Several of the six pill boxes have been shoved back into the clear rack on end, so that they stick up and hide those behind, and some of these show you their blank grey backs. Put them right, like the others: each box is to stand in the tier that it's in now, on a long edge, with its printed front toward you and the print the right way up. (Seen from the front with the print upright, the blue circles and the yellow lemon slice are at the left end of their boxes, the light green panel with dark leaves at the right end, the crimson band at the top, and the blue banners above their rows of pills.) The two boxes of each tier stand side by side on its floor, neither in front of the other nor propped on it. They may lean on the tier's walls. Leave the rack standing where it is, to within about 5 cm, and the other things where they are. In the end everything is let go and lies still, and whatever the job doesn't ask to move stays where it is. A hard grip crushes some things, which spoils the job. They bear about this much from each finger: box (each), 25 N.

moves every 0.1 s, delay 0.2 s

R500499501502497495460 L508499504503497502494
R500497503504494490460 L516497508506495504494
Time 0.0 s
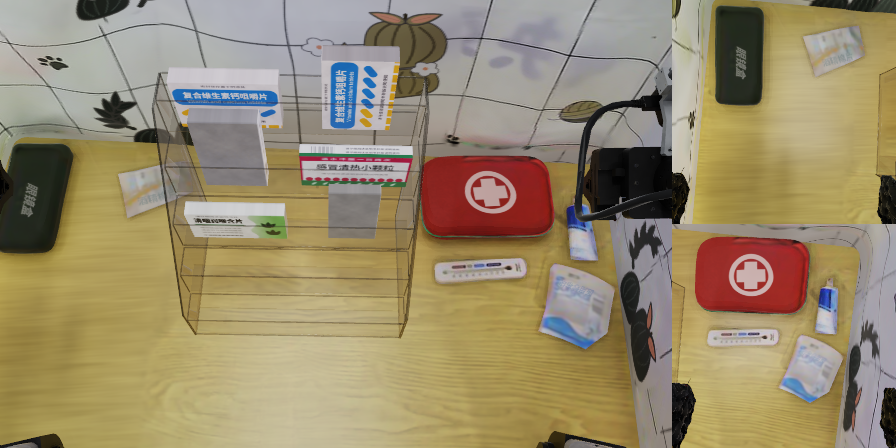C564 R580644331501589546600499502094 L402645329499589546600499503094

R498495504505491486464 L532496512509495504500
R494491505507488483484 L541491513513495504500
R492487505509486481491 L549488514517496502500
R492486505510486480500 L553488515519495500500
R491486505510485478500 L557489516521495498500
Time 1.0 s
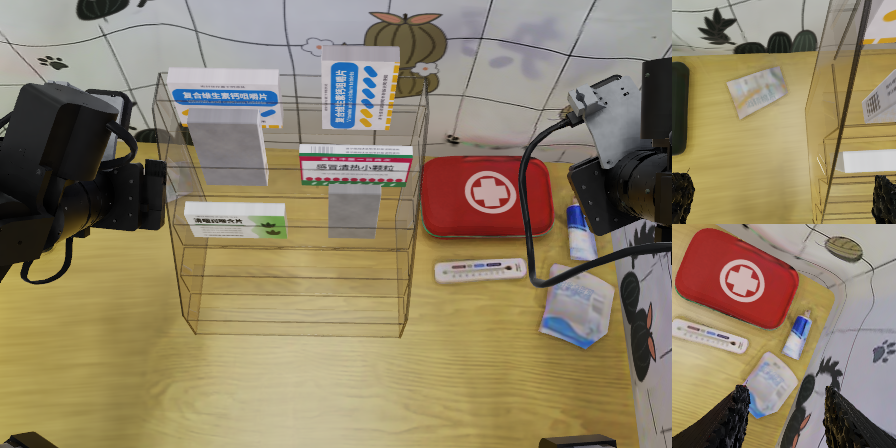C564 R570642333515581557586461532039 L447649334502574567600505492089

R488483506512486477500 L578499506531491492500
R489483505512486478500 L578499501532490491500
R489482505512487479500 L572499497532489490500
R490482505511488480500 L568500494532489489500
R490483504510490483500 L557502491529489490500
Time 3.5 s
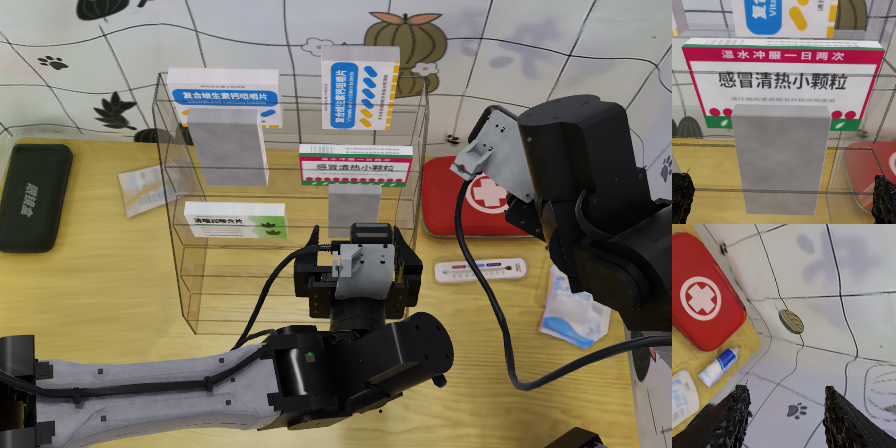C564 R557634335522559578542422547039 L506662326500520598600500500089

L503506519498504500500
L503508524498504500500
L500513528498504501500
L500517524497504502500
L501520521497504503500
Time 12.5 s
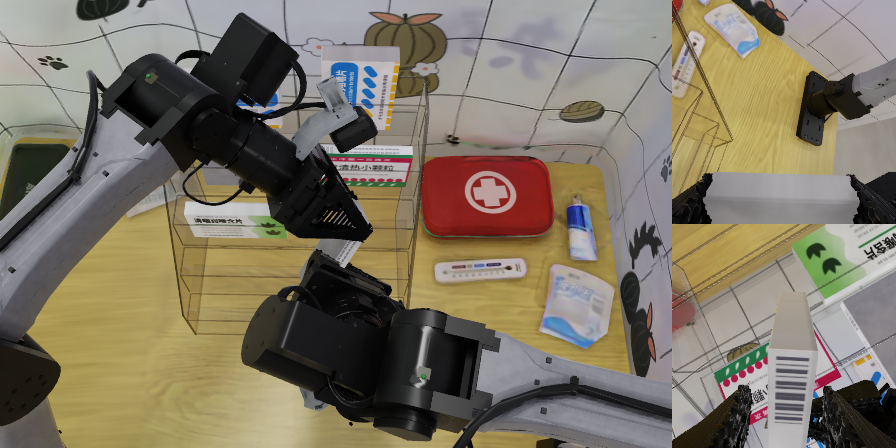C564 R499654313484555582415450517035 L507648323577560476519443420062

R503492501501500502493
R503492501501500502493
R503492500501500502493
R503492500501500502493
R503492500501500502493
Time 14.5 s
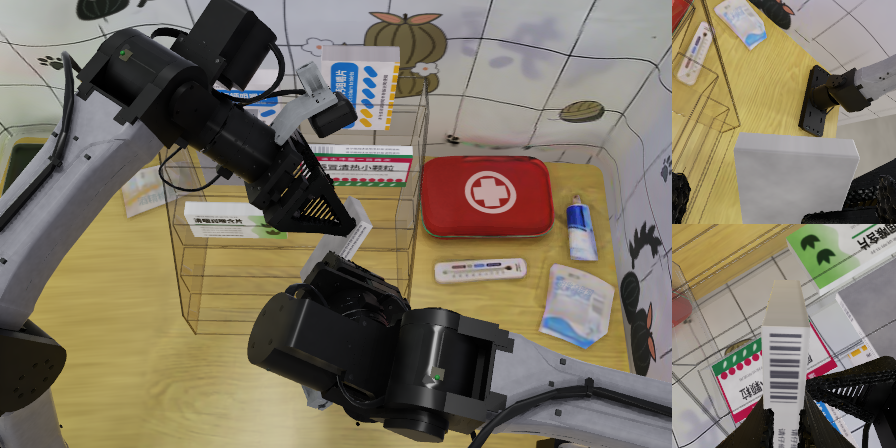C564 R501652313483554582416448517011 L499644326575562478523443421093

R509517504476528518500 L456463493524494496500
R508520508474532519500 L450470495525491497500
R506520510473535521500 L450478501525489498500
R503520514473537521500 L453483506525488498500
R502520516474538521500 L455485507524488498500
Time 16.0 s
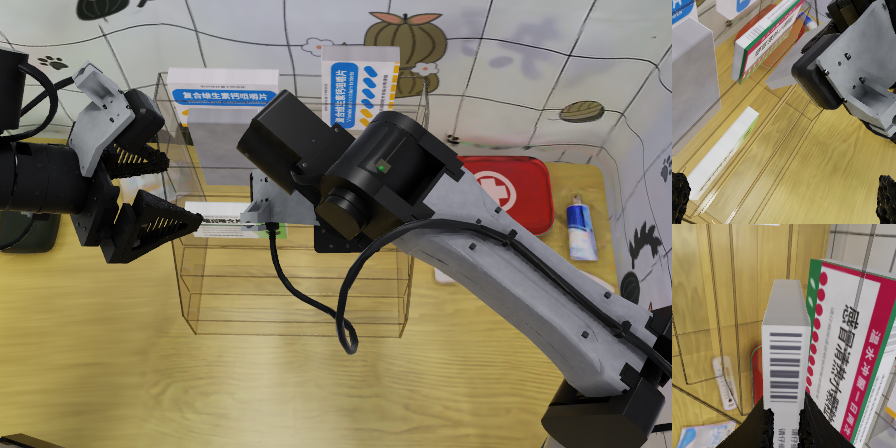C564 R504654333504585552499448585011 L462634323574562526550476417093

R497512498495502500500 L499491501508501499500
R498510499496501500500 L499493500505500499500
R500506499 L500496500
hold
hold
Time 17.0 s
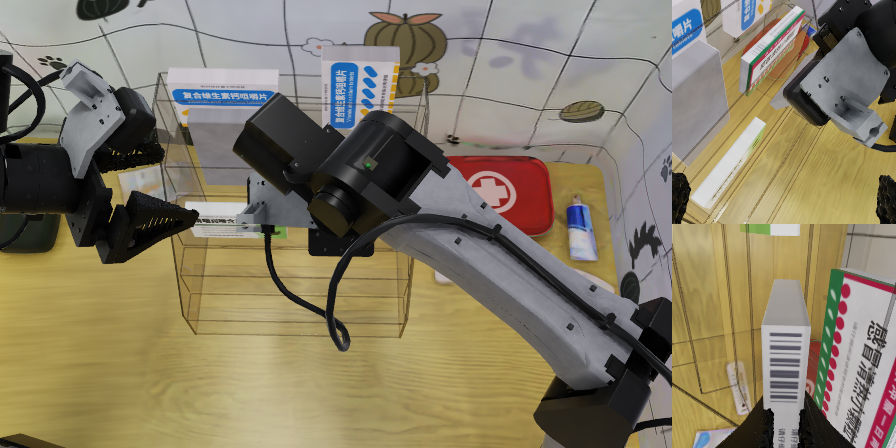C564 R503657332505588548500452588011 L462631323574559531549483415093

R500497501
R499497500
R499497500
R499499502502498502500
R499500505503497504500
R499505506501497505500
R498506507499497506500
R494516509495497505500
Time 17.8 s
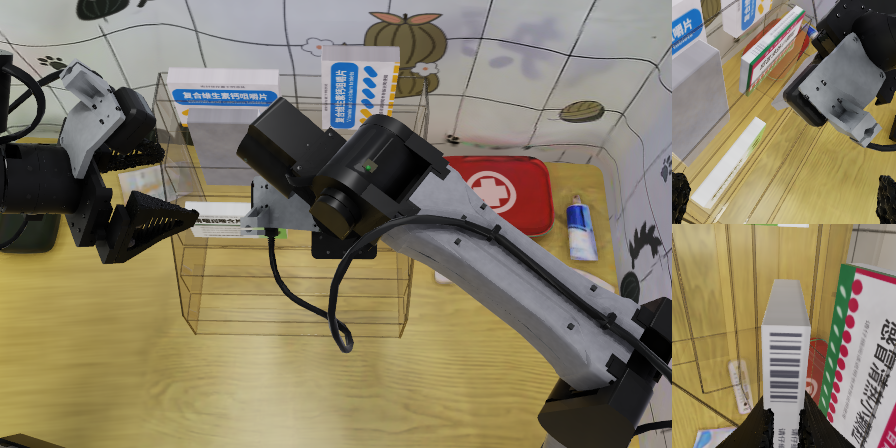C564 R505660332505588547500453588011 L462631324574559531549483415093

R492527509490496503500
R491526511488496502500
R490526513488497502500
R492525511488497501500
R495519508490498500500
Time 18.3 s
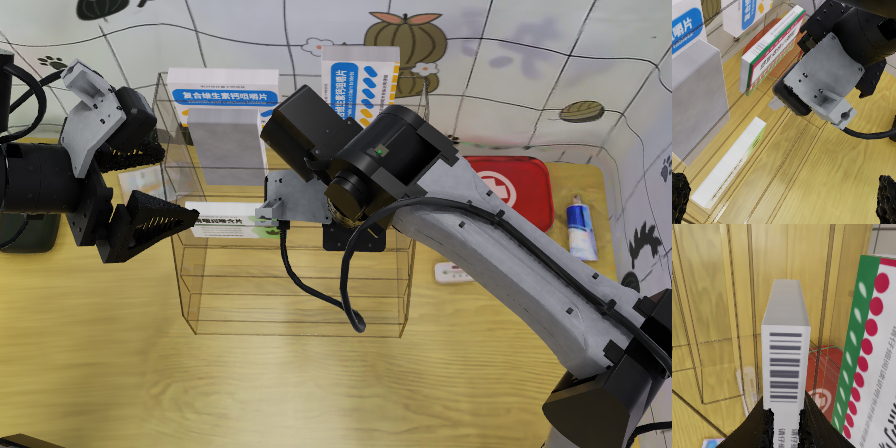C564 R506667335504593537502463593011 L462632324574560531549482415093

R494509504494499501500
R494504502496499502500
R494503500497499501500
R494502501
R495502501
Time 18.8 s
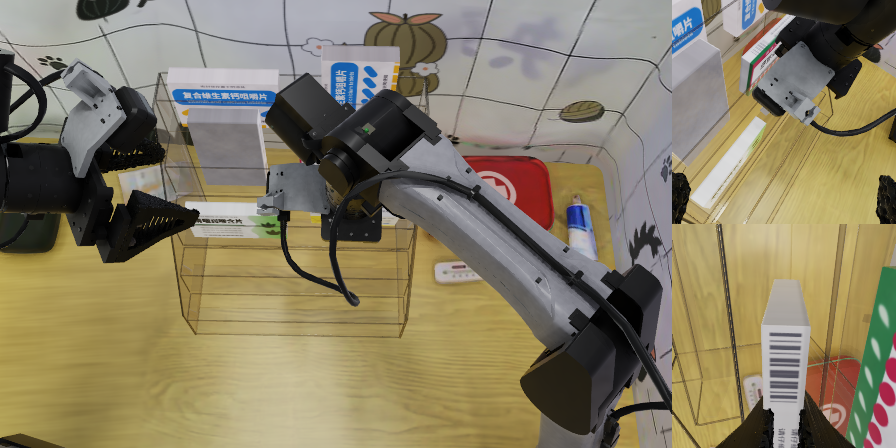C564 R506671338503595531503469595011 L462632324574560531550482415093

R496503501
R498504500
R499503500
hold
hold
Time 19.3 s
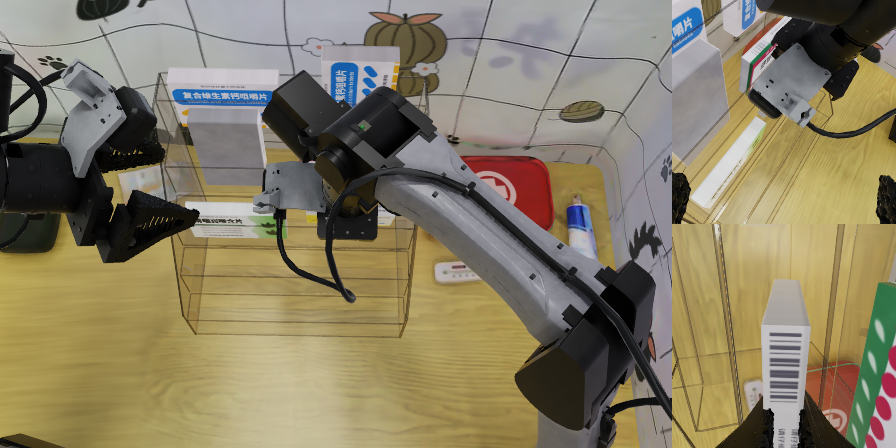C564 R505672338502596529503470595011 L462632324574560531550482415093

hold
hold
hold
hold
hold
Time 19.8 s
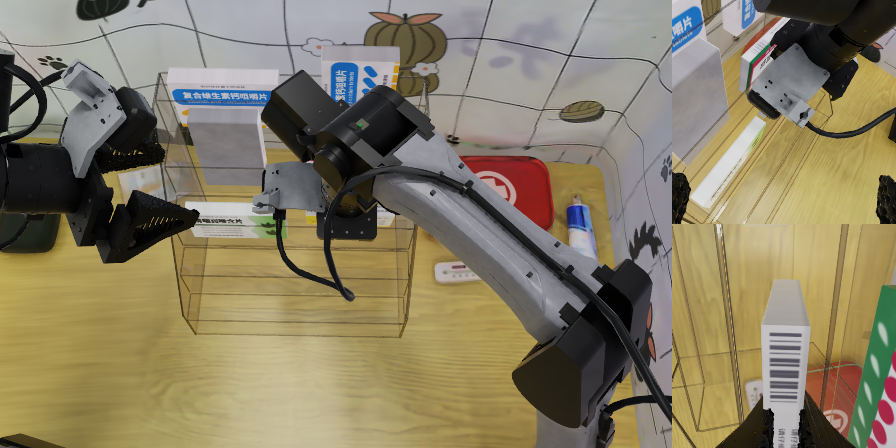C564 R505672338502596529503471596011 L462632324574560530550482415093

R501499498500500500507 L496503504502499503495
R503498496499500499507 L491507508503497506495
R504491491499500498505 L486511514503494509492
R504483487 L482514519504493512492
R504469483502502499500 L477515524505491513492
R506461479505504500500 L475515527507490514492
R493454485513511509500 L471514528508490515492
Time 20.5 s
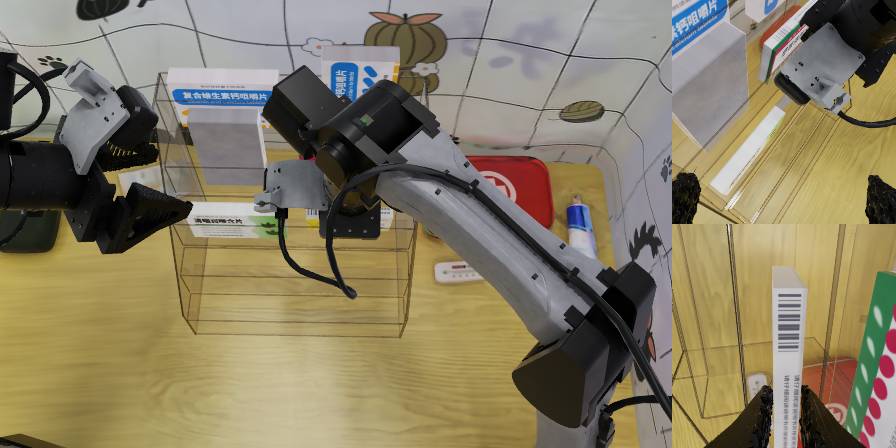C564 R506667337502596529503471596017 L458636328566566536557487419080

R483450494521518516500 L470514528508490516492
R477451502526525523500 L468515531508489517492
R472451508529530528500 L468514532508489518492
R466452514532534534540 L467513534509489519492
R463457517532537537540 L466512536509489519492
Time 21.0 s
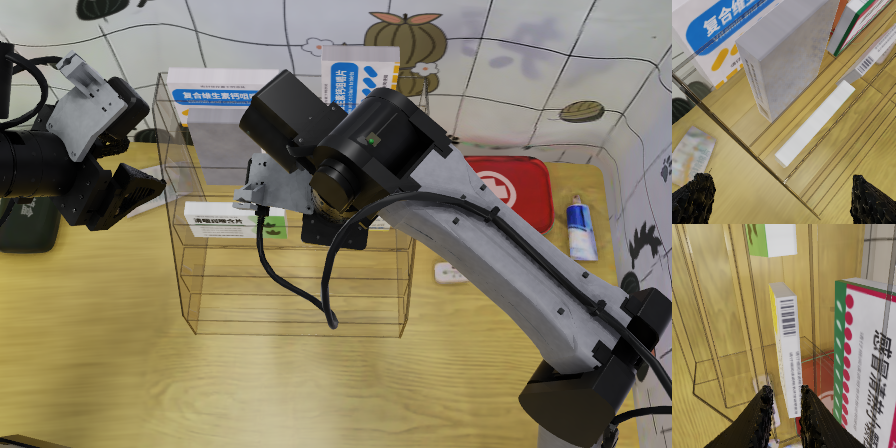C564 R499654332495590544521457588017 L448641336548575546568502427065

R462459520532538542540 L466511537510489518492
R462457521533538546539 L466511537510489518492
R464458520534538549529 L468510537509490518492
R466456518535538551510 L469513536508490518492
R469459515533536552500 L470514535507490517494
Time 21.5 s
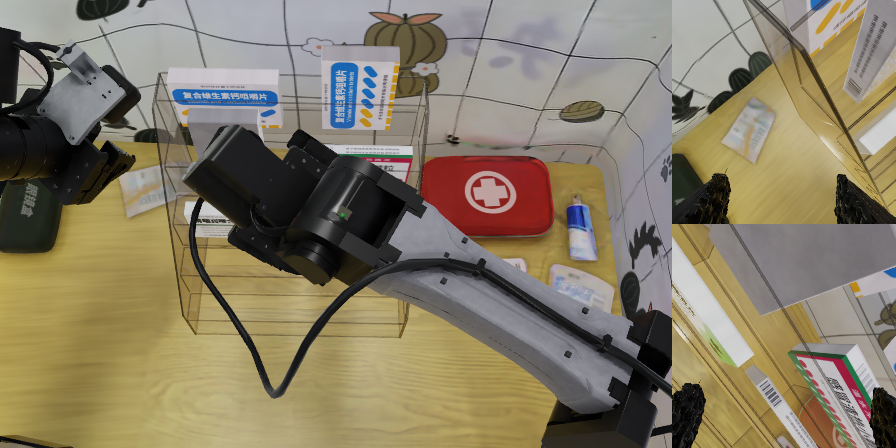C564 R485649335489568573565449557093 L437645345525579556575521437051

R474463514532534552500 L471511532507491516500
R479470511528531549500 L473509528506491514500
R483479508525528545500 L476509526506492513500
R486487504520522536500 L481508521505494511500
R491493500515517527500 L484506517504495509500
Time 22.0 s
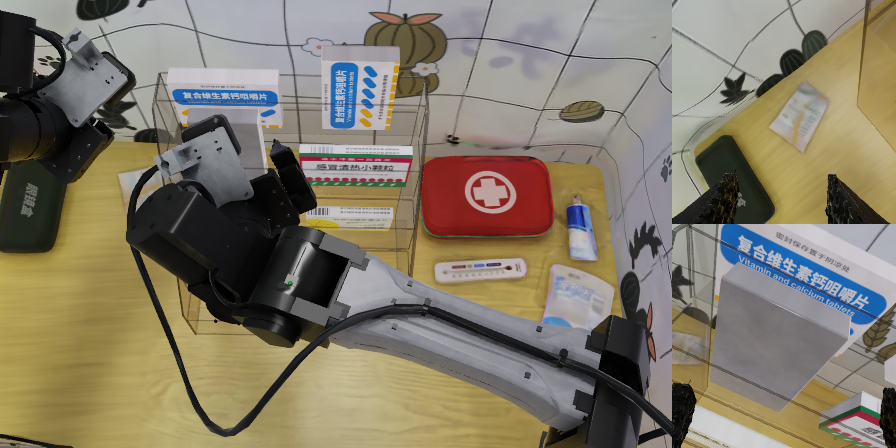C564 R474642338492537593596476517093 L429649354506580560576535445045

R496493499511512520500 L488505512503497507500
R500493498508509515500 L491505510503498505500
R501495498506506511500 L494504509503499504500
R501497497505505508500 L495504508503499503500
R501499497504504507500 L495504507502499503500
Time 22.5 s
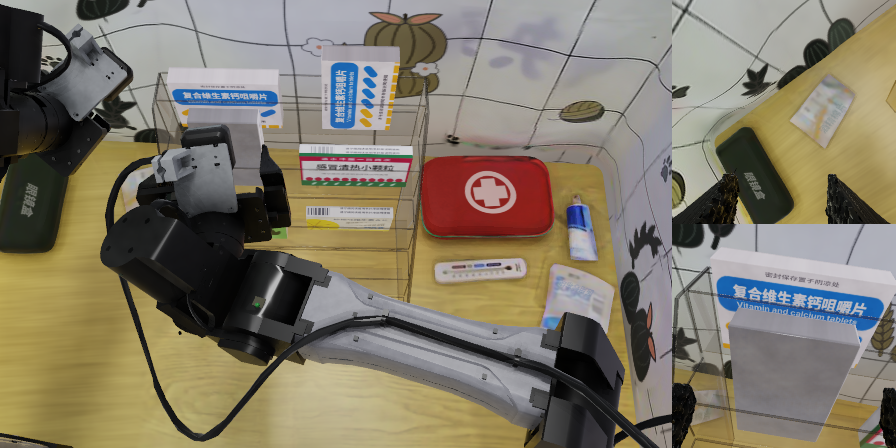C564 R471641339497526596600493505093 L426650356500579561576540448045

R501499496504504506500 L495505507502499502500
R500499497503503505500 L496503506
R500496498503502505500 L497502505
R500496500502501503500 L498500503
hold
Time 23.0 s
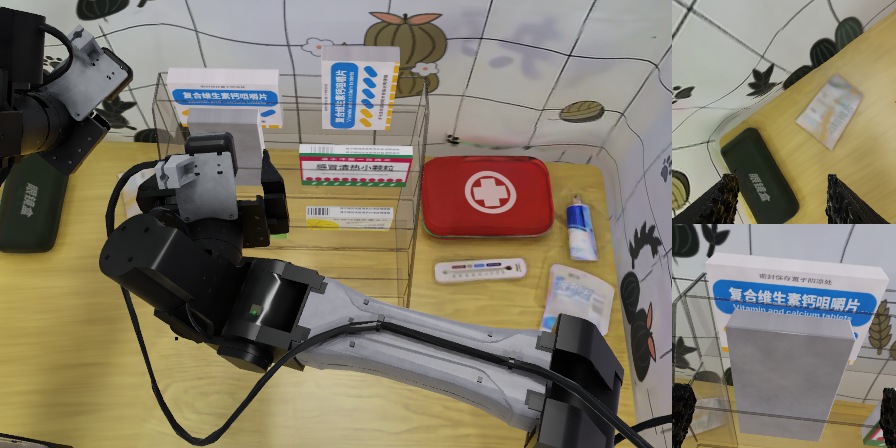C564 R471641338499523597600497502093 L425651358498578562575542450045

hold
hold
hold
hold
R500495510501502500500
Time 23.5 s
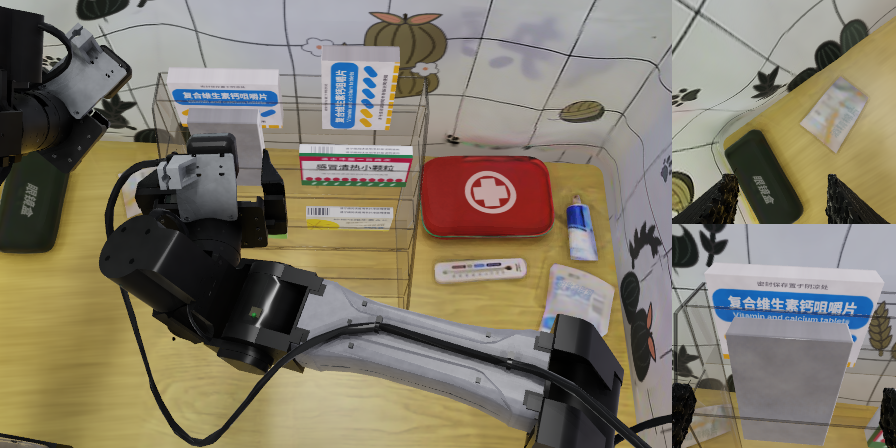C564 R471641338499522598600499501093 L425650358497578563575543450045

R500490520502504501500
R500490525503505502500
R499491527503505502500
R499494524502502501500
R495495521500498501500
R495495519
R494495520500497501500
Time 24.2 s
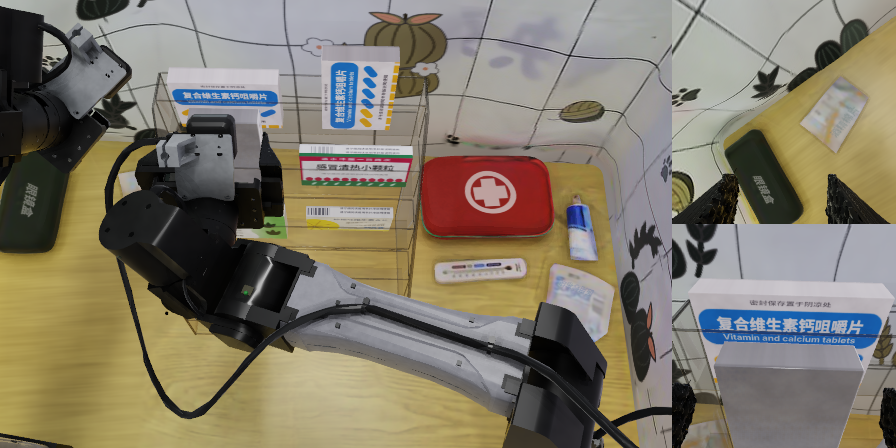C564 R471641345503520598600500497093 L425650358497578563575543450045

R494496519
R494498519
R495497516
R496496514
R496499508500499501495
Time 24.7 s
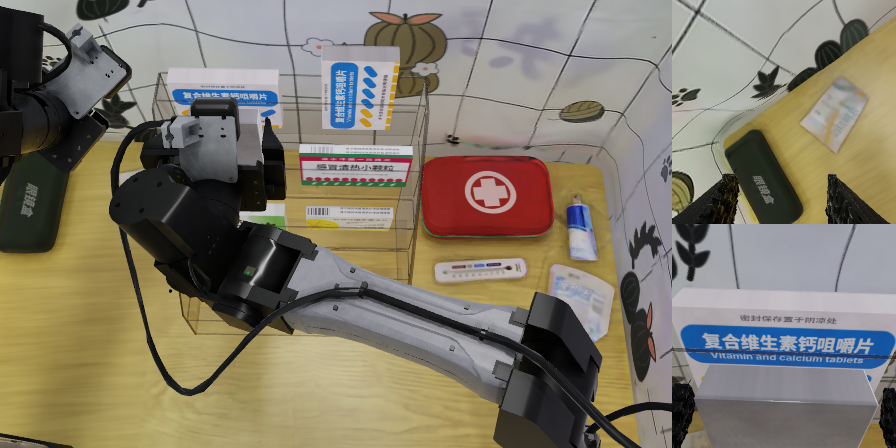C564 R471641350503520598600499497093 L425650358497578563575543450045

R496503503500500500495
R496504502500500500493
R497503502500500500493
R499502504500500500493
R499502504500500500493
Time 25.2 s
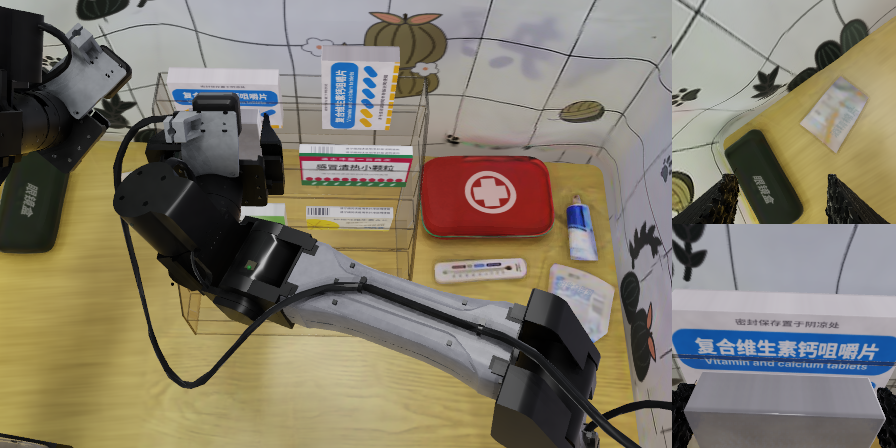C564 R471642351503520598600500497084 L425650358497578563575543450045

R499502504500500499493
R499502504500500499493
R499502503500500499495
R498503502
R498502501
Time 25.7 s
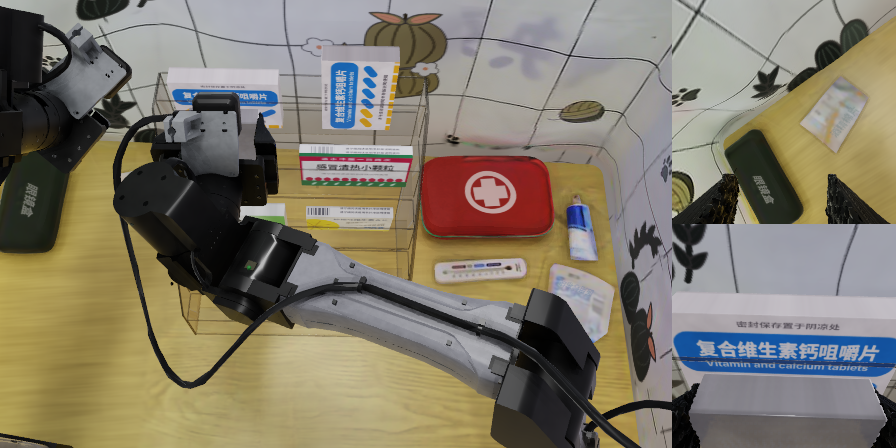C564 R471641351503520598600500497076 L425650358497578563575543450045

R498502501
R498503501499500499506
R499502501
R499502500
R500502500
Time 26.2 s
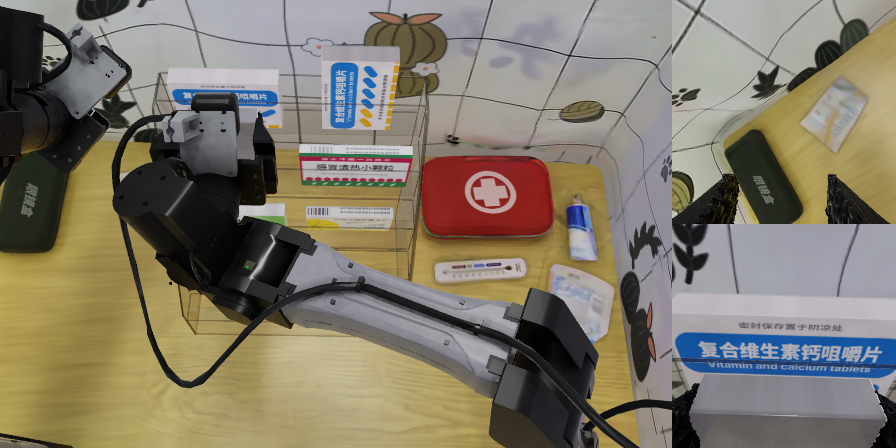C564 R471641351503519598600500496076 L425650358497578563575543450045

R500502500
R501487496504500500500 L496498491500501502500
R503472493509500501500 L492496483501502503500
R504465491512500501500 L489495476502503505500
R507459490513502501500 L488487471504504506500
R508444488512502503500 L493482471508506508500
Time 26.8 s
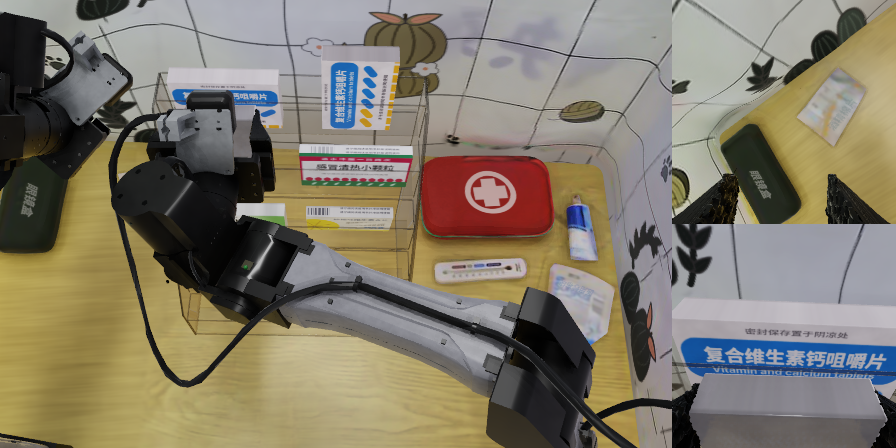C564 R470640352503516599600497497076 L423654355496580560574543448045

R509429486511502505500 L497483473509507510500
R508434488507501505500 L501489475508508512500
R507442490503500504500 L505490478508509514500
R515455491498496510500 L513492480509512516500
R522466491493493516500 L517492481510513517500
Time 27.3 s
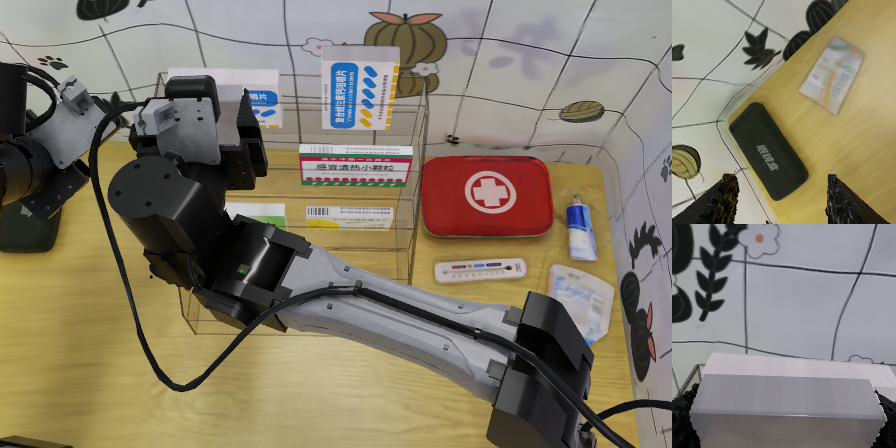C564 R469627350503508600600497497076 L422654344492578562564552444045

R528484488487490522500 L523490482512516517500
R533489484483489529500 L527488484513517517500
R542490480478490536500 L533488485515519517500
R544498477474491539500 L537488485516520517500
R543511473468493540500 L540489484517521516500
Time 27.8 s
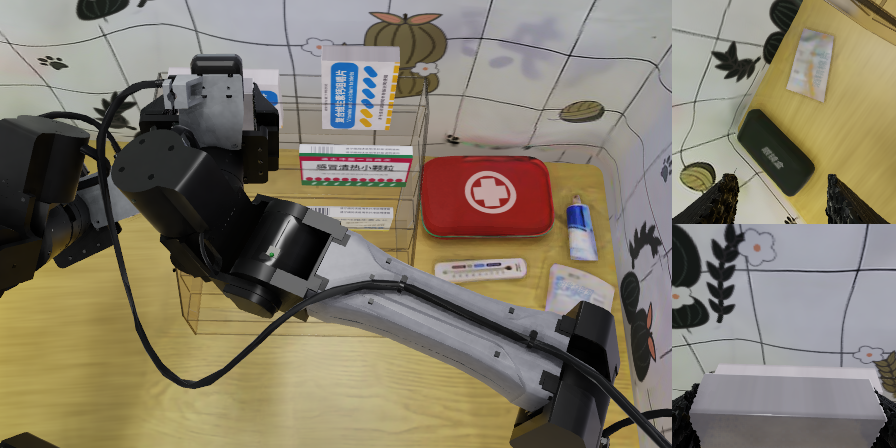C564 R474624347491523597598517506076 L433657334492574567536565433045

R541521470464495540500 L542488484517521515500
R540528466459497540500 L544487484519521514500
R540531463456499540500 L546487483519521513500
R539531459454502539500 L549491482519522513500
R537530455453504538500 L551493481519522513500
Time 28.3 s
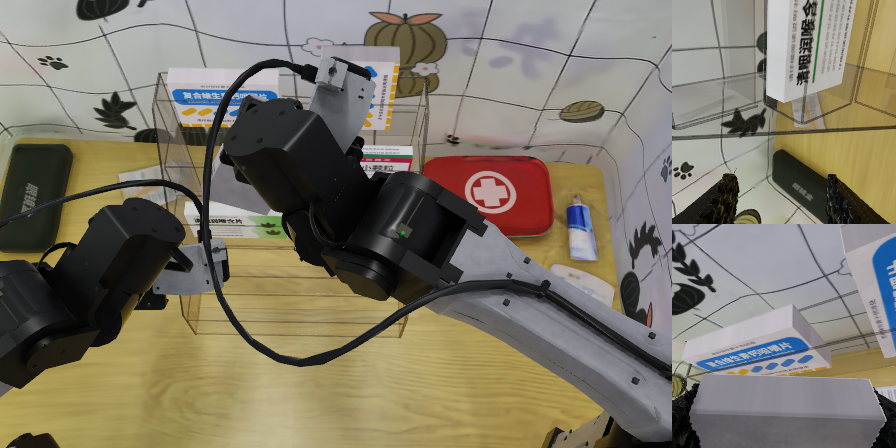C564 R490632341471553580581558492076 L453661324501565576495576435045

R534530452452506536500 L552494479520522512500
R532530450452507535500 L554494477520521511500
R530529448451508533500 L553492474521521510500
R527528447451509531500 L553489472521521508500
R523526447452510530500 L551488471521520508500
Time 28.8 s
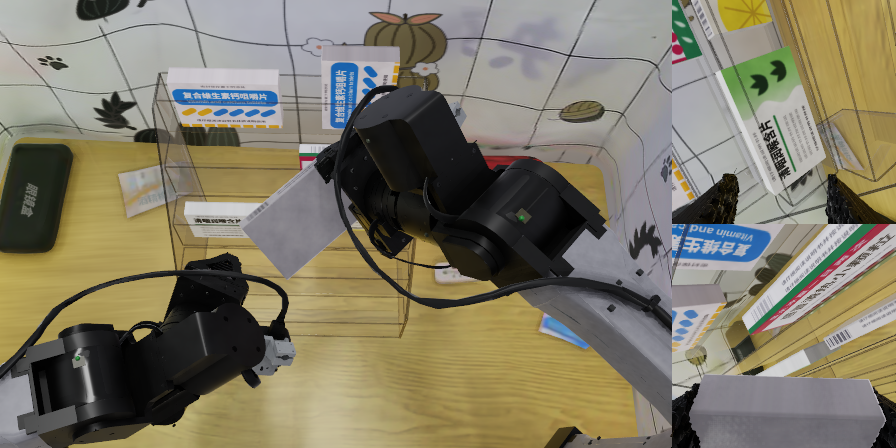C564 R506647329454576546551565444076 L475665312518553583458580458045

R521526447452510529500 L551487469520519507500
R518525447452510527500 L550486469520518506500
R516523448453510526500 L548486469520517506500
R511523451456509524500 L545481472519514504500
R510524453459509523500 L545475474518513502500
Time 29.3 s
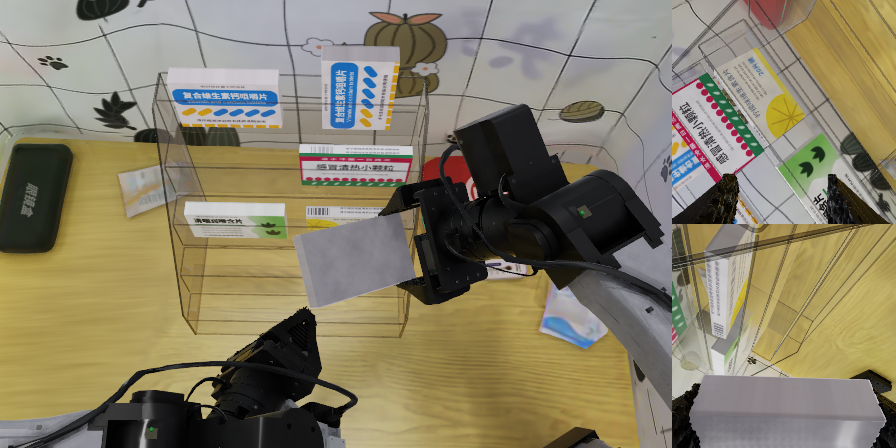C564 R518662317437577511520530407076 L495667298537541584437577490045

R507524458463508520500 L540475480516510501500
R506523463467508518500 L537474483514509500500
R505519471475507514500 L529475488511506498500
R505518479480506511500 L524476491509504497500
R502509484487504508500 L517476494506502495500
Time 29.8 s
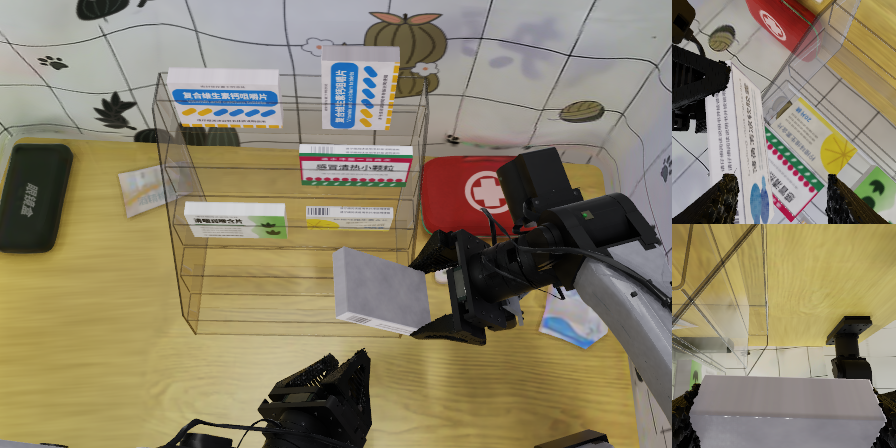C564 R524677307425565489504489401076 L508668290546533583427568513045

R499501487492502507500 L513476495504500493500
R497494488496500507500 L510475495503500492500
R497493489497500506500 L509476496502499492500
R497494489497500505500 L508477496502499492500
R497494489497500505500 L508478496502499492500
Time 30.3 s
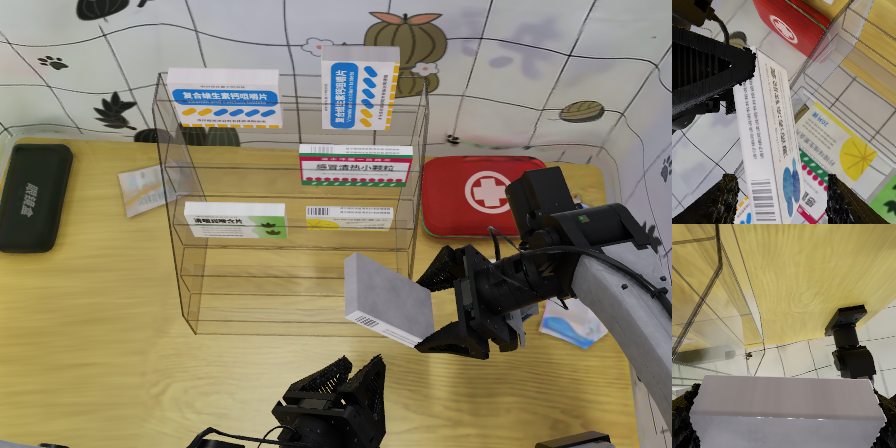C564 R526680306422562487501480402076 L511668289547531583426565518045

R498495489497500504500 L506482496501500493500
R499495491498500503500 L503489498501500496500
R500496494 L501494500
R500498497 L500496500
L500497500
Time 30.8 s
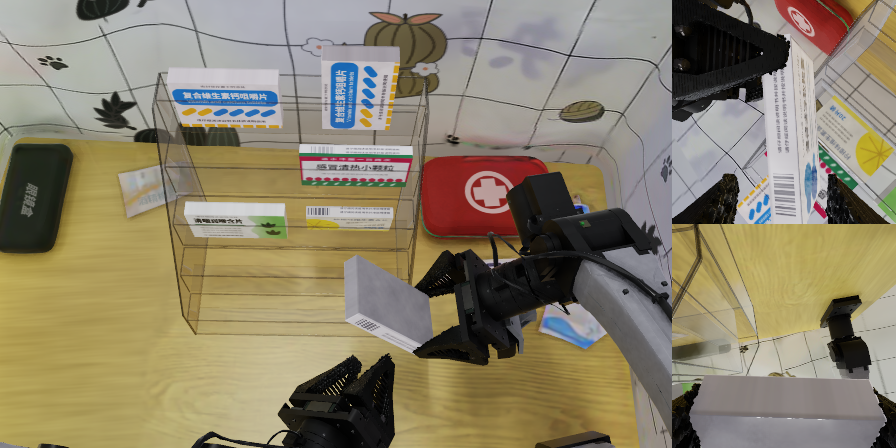C564 R525679303420558485502478403076 L512663288548526584430569518045

hold
hold
hold
L497503502496496501500
L494508504493493503500
L494511506490490504500
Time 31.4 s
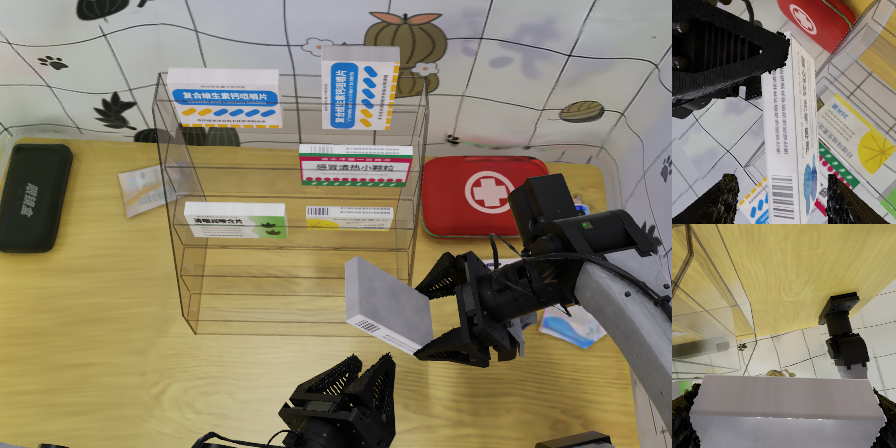C564 R525679303420557485502477403076 L513662288548526584431570518045

L492520509488488507500
L492524508487487509500
L491525507485487508500
L492522508485488507500
L493522508485488506500
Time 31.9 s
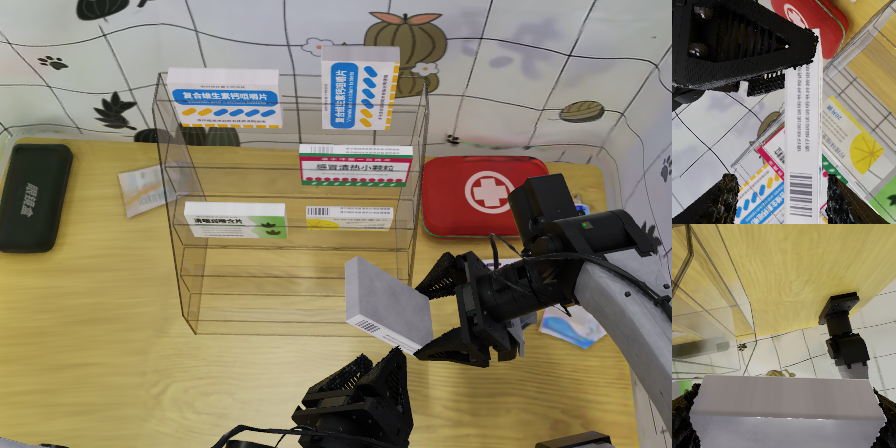C564 R525679303420557485502477403076 L516659289540535585432573502045

L497522511487490505500
L501524514489493504500
L500529516493496506500
L501532517495499507500
L502530516497501506500
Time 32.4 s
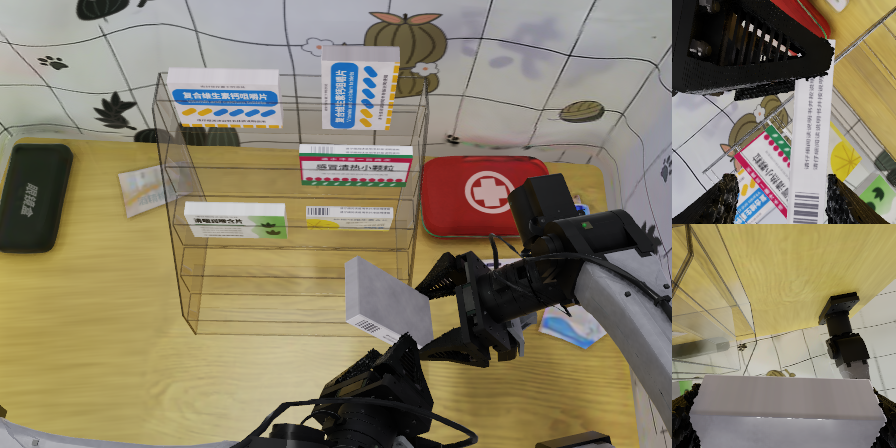C564 R525679303420557485502477403076 L518660293532544584434574486045

L502530515497501506500
L499531513497501507500
L497528512497500507500
L498521507498500506495
L500514503500500505495
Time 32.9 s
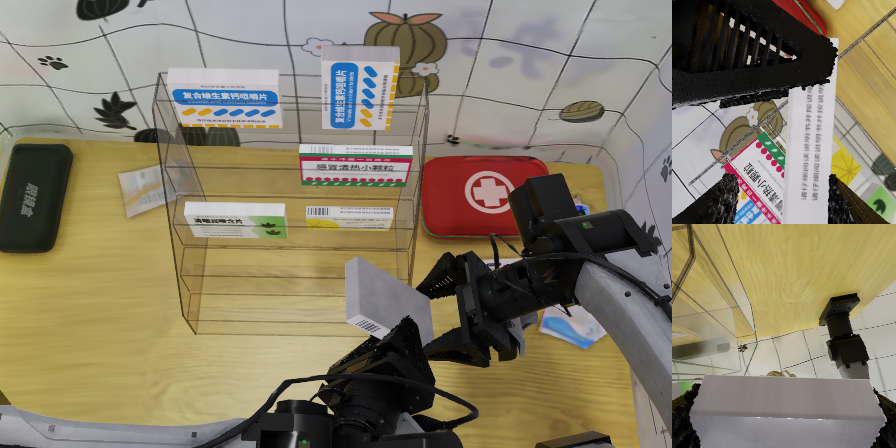C564 R525679303420558485502477403076 L519663298531544584434574485045

L500514502500500504492
L499514502499500504492
L499513502499499503492
L500512502499499503492
L501512502499499502492
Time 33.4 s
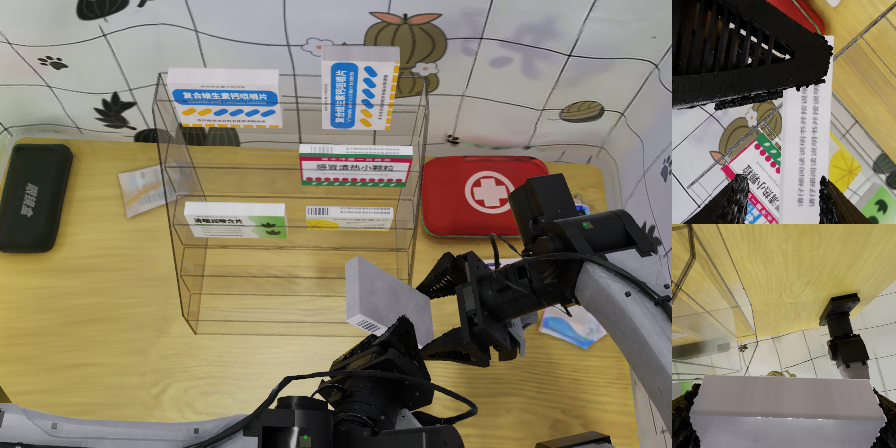C564 R525679303420558485502477403076 L519664298530545584433573486033

L501511503499499501492
L502509502499500501492
L501507501499500500492
L501506501499500500492
L502505501499500499494
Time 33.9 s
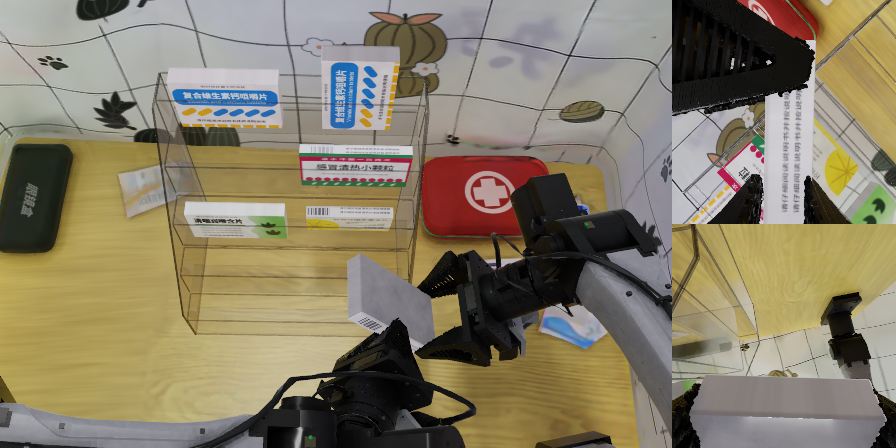C564 R525679303420558486501477403076 L518665298529545584431571486019

L502505501
L502505501
L502505501
L501504501499500500506
R498498499 L501503500
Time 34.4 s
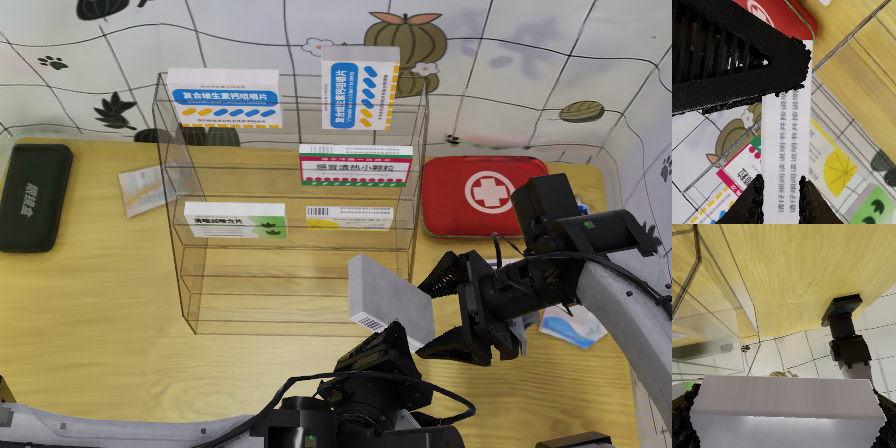C564 R526679304420559486501477403076 L518666298529545584431571486018

R498498499 L501503500
R499496498500498501519 L501503500
R499495496500497501519 L501503500
R506489496500497501512 L499502500
R512483497500497501500 L495500500
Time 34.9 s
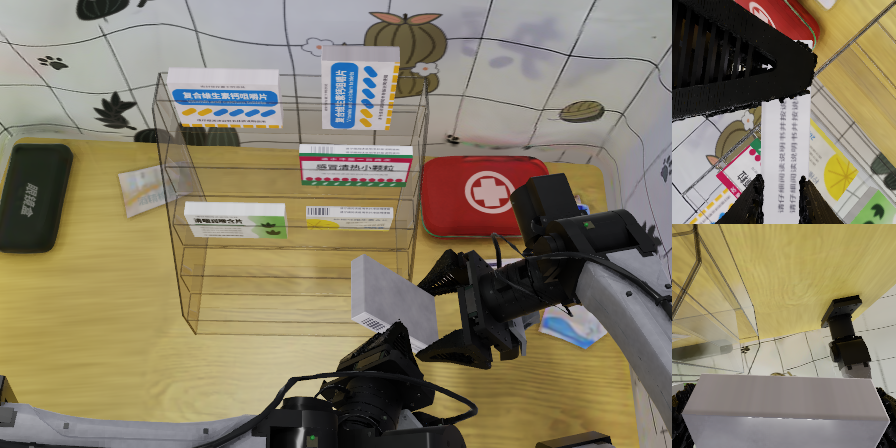C564 R525679303420558485502477403093 L520666298530545584433572485018

R522479501501497499500 L494499500
R530477504501498497500 L494499500
R532484506506494491500 L481500504488501499500
R532492507511490485500 L468501507475502495500
R529499507517484479500 L457485514466500488500
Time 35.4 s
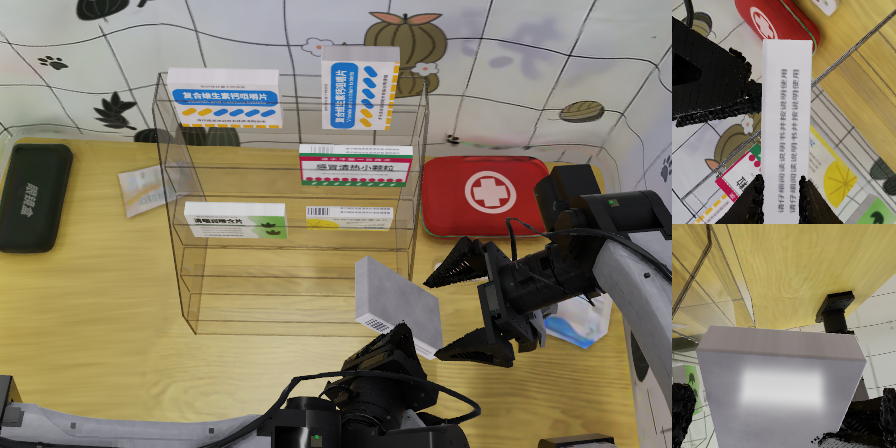C564 R532673305421559486504481402093 L520668299530547583432572484018

R528503510520482475500 L452466516462498482500
R527505517525480471500 L449457514462495480500
R526504523529479468500 L447456512461493481500
R524503526531479467500 L446452510464491481500
R524502531533480466500 L444450507465489482500
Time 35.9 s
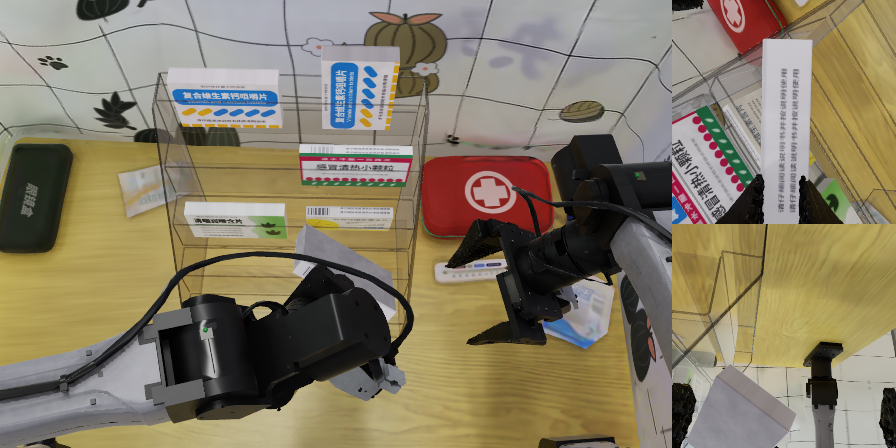C564 R538672308441579487524502403093 L500657313534570562451570448018

R523501532531481467500 L449454510469488484500
R522500532530481468500 L455458514473487485500
R521501530527483470500 L465472522477488487500
R519501529525484472500 L473485531479489489500
R515500523520487477500 L481497535484491491500
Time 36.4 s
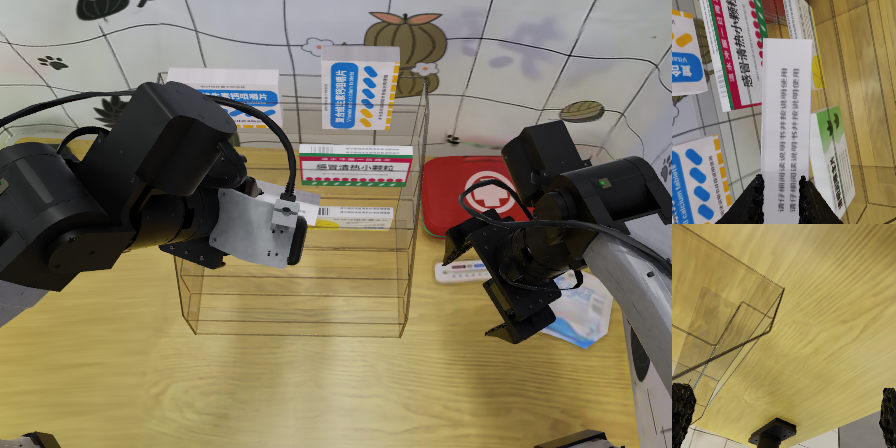C564 R541676312473596498554513417093 L477636329538578550485558420018

R512500519516490482500 L487499536490492492500
R511499516512494487500 L497499517494498494500
R511499515510498491500 L505495503497502495500
R510498515509500493500 L508493494498504495500
R509497515508500495500 L507492494499504496500
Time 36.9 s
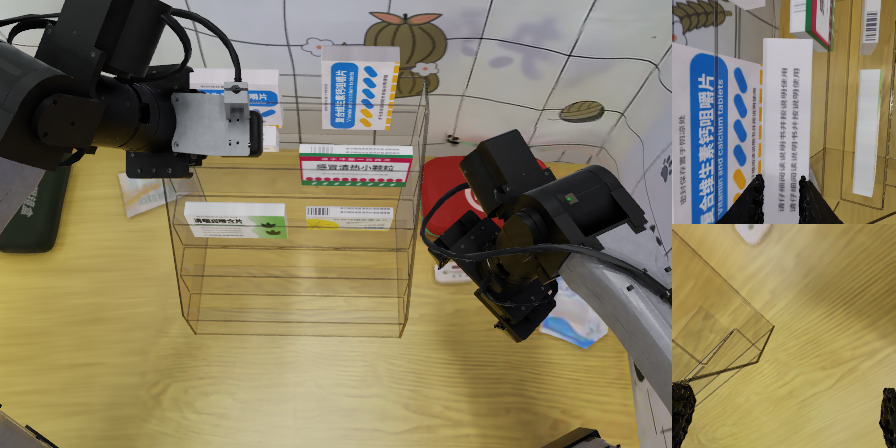C564 R543677313489599505568512427093 L468637343535582545500548412018

R508497514508500495500 L507494494499503496500
R507497514508501496500 L506495495499503497500
R507497512507501496500 L506496496499503497500
R505497509505501497500 L504497497
R504498505503501498500 L503499498
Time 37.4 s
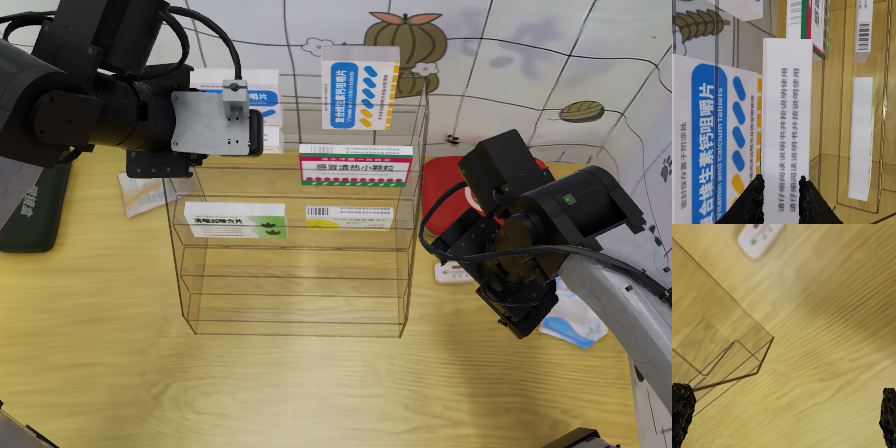C564 R544677315492599510568512428093 L470635342538581544500547412018

R502499503
hold
hold
hold
hold
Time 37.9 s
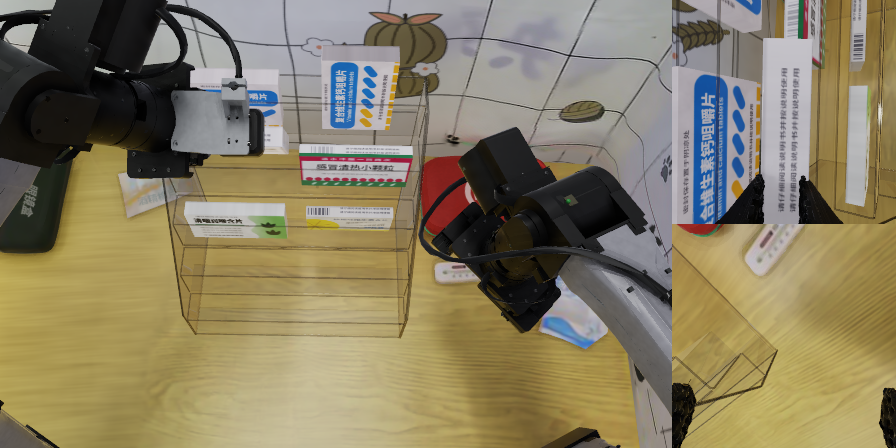C564 R545677317494599512569513428093 L470635342540581543500547412018

L499515501495500502500
L498529501490500503500
L498533505487501503500
L498534508486501503500
L499528511488501501500
L499521510491502500500
L499515508495501498500
L500514507498501498500
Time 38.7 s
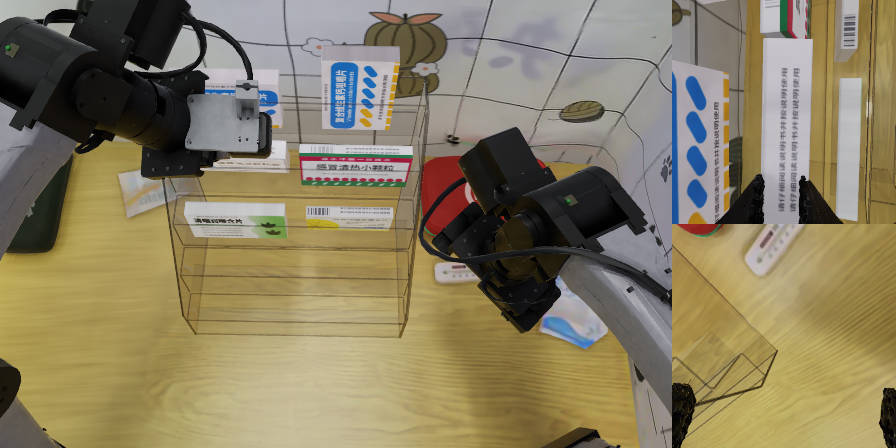C564 R545677317494599512569513428093 L470647346538588529499532405018

L499511504497501499500
L498510503496501500500
L498504503497500499500
L499502503497498499500
hold
